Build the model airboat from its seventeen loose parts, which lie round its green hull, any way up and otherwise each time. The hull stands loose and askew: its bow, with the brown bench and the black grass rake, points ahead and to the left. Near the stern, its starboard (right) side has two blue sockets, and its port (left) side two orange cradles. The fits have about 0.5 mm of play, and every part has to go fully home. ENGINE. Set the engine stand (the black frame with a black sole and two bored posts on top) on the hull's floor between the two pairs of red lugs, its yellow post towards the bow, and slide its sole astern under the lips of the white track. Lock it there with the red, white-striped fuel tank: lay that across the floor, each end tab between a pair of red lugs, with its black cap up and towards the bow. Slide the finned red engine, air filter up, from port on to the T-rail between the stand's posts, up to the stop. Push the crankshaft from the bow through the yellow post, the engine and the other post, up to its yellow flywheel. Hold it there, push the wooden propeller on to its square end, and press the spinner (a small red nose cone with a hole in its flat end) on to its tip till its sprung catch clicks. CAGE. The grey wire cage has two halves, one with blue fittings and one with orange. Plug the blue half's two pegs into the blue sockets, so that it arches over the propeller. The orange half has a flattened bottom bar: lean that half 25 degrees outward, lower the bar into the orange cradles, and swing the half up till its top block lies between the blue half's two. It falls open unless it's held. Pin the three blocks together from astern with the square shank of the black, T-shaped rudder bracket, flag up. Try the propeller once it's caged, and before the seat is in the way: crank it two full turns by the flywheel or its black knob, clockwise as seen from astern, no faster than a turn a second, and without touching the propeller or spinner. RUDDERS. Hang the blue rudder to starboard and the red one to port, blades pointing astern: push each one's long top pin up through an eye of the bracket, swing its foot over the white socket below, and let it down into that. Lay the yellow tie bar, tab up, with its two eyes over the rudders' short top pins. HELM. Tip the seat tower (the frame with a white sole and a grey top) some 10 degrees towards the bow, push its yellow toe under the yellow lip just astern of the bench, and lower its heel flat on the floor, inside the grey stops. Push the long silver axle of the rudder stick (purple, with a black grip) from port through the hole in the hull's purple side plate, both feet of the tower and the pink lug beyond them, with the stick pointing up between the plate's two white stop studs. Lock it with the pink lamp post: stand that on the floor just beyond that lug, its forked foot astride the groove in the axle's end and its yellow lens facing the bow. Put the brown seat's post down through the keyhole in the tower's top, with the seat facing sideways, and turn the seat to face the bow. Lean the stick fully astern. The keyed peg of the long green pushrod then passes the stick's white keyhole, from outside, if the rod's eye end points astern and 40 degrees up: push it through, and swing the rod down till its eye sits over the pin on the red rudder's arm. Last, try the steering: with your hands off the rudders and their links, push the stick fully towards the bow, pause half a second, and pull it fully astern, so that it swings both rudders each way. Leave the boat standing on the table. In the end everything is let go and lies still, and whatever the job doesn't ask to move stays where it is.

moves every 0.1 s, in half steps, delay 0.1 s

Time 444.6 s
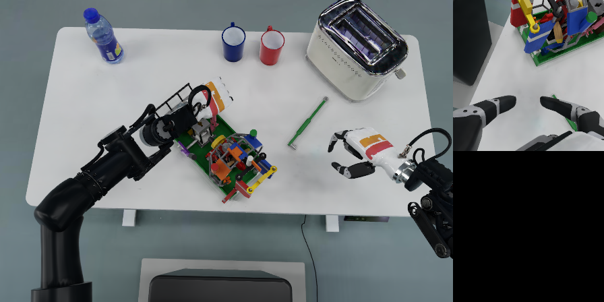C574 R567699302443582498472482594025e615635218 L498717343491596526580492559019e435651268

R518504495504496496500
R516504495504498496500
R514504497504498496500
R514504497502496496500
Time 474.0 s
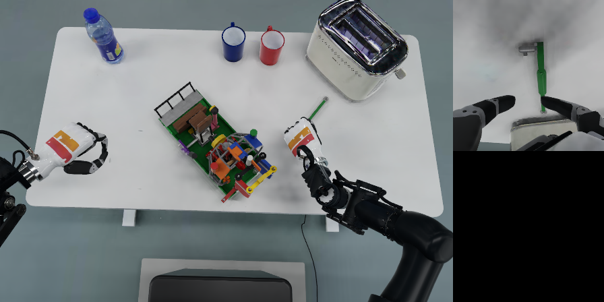C574 R559742329533583544432489572026e589656254 L433700306555583496540477589000e379661217

R498516510504500490500
R494518510504498490500
R492512510506498492500
R496512508504498494500
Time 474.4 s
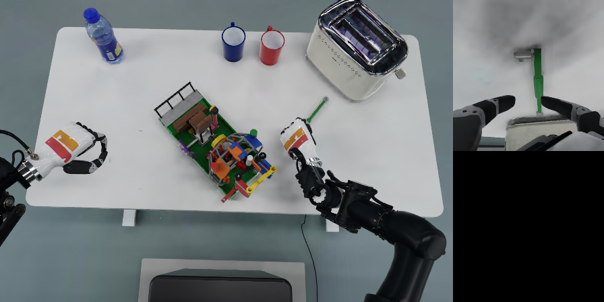C574 R558744330538580546431492572026e587660254 L433700306555583497540477589000e379660217

R496512506504498494500e500524496
R498510506504498492500e502526494
R498512504502500494500
R496510504
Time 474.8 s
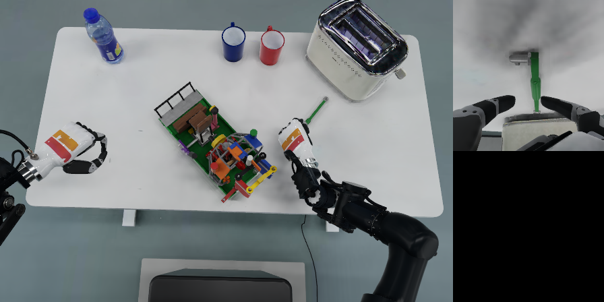C574 R558747332542577549429493571026e586664254 L433700306555583497540477589000e379660217

R496504502
hold
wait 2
R496514504
R494530506500500498500
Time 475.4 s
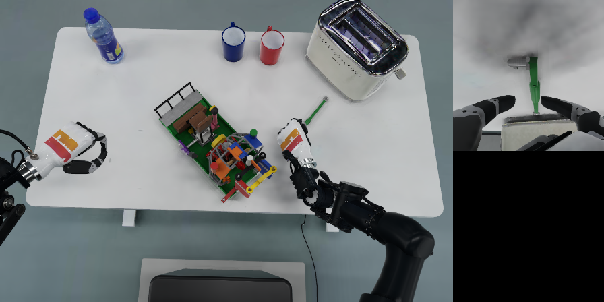C574 R558748333542576549430494571026e585666255 L433700306555583497540477589000e379660217

R492536502
R494532502
R496522502e500528492
R498512500e506524490
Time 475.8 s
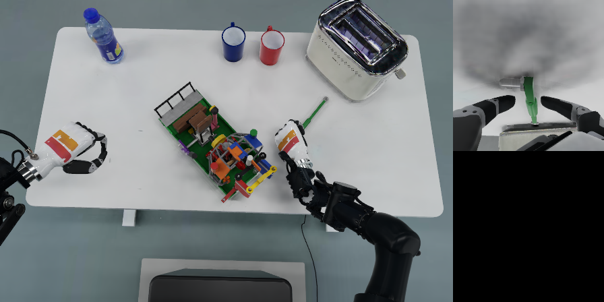C574 R557753333543576549429494570026e582670255 L433700306555583497540477589000e379660217

R502508500
R504506500
R502504500500500498477
R500504498500500500477
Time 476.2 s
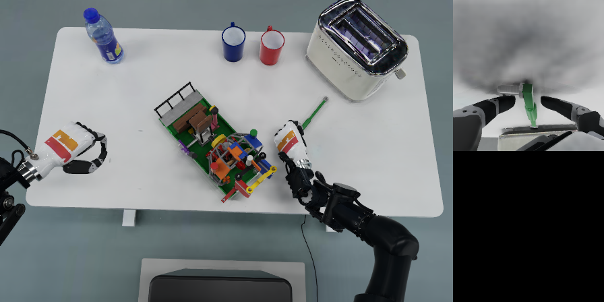C574 R557755333543576549429495571007e583673254 L433700306555583497540477589000e379660217

hold
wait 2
R500488500
R500474500
R500456502
